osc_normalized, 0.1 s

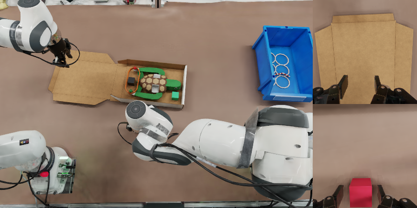R 136 90 24, 0 0 -100, -14 -99 0, 61. L 462 452 172, 0 -1 -100, 99 -13 0, 49. Camera -96 21 1036, 36 0 -93, -1 -100 0

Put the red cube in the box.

[0.000, 0.000, 0.000, -0.003, -0.003, 0.002, -0.31, 0.000, 0.000, 0.000, 0.000, 0.000, 0.000, -0.15]
